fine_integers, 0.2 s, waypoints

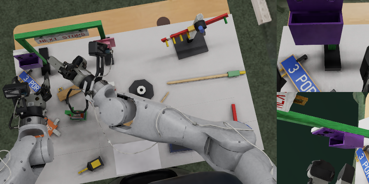R 533 206 190, 78 59 -18, 11 -41 -90, 115. L 512 317 118, 97 -2 -26, -1 -100 1, 82. Camera 225 27 1186, 17 -3 -99, -17 -98 0
53309,20644,19023,-17925,4719,-9537,11480,51231,31705,11775,24805,-113,19057,8216

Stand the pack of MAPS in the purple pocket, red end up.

53306,20630,19017,-17927,4714,-9545,11494,51231,32134,11839,24873,-122,19124,8220
